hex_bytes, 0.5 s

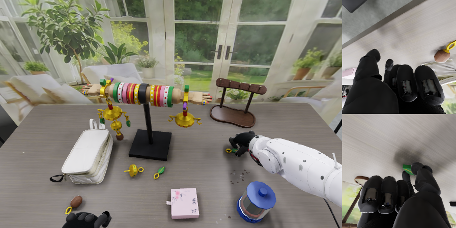R 282 681 489, -26 97 2, -7 0 -100, 17, tips -13 -137 204, -3 -155 195, -10 -117 108, 4 -115 106, 15 -113 97. L -214 653 164, 46 89 2, -4 0 100, 25, tips -15 141 197, -4 161 185, -8 129 111, 4 125 96, 20 119 86. Camera 690, -1 68 73, 100 1 0

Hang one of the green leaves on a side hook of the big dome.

7AD80B6E27FA803801EB580080080080080080080080080080080080080080080065495973A7C57AB8A8BD7800800800800800800800800800800800800800800800
